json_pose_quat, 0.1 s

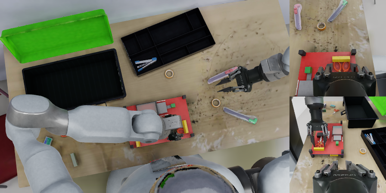R 306 -270 162, 2 71 -70, 100 -2 0, 21. L 205 -120 49, -1 -47 -88, -100 4 0, 50. Camera 95 49 1343, 20 -4 -98, -21 -98 0
{"right": {"position": [0.306, -0.270, 0.162], "rotation": [0.268, -0.659, -0.646, -0.275], "gripper": 0.021}, "left": {"position": [0.205, -0.120, 0.049], "rotation": [0.174, 0.672, -0.699, 0.171], "gripper": 0.050}}

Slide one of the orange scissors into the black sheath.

{"right": {"position": [0.306, -0.271, 0.162], "rotation": [0.268, -0.660, -0.646, -0.275]}, "left": {"position": [0.207, -0.117, 0.046], "rotation": [0.170, 0.674, -0.699, 0.168], "gripper": 0.014}}
